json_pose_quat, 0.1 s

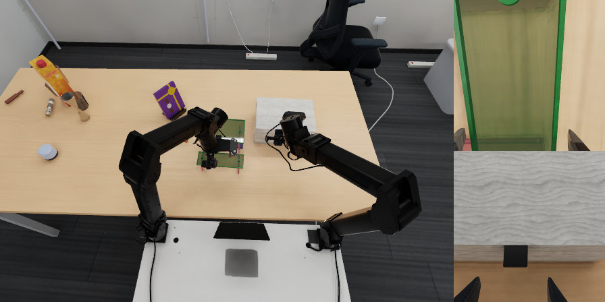R 348 -170 136, 73 -4 -69, -5 -100 0, 45. L 279 111 67, -1 -15 -99, -100 5 0, 70. Camera -189 31 905, 51 3 -86, 4 -100 -2
{"right": {"position": [0.348, -0.170, 0.136], "rotation": [0.010, 0.918, -0.022, 0.395], "gripper": 0.045}, "left": {"position": [0.279, 0.111, 0.067], "rotation": [0.053, 0.686, -0.724, 0.051], "gripper": 0.070}}

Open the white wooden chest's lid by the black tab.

{"right": {"position": [0.364, -0.170, 0.118], "rotation": [0.008, 0.919, -0.019, 0.394], "gripper": 0.046}, "left": {"position": [0.278, 0.111, 0.068], "gripper": 0.078}}
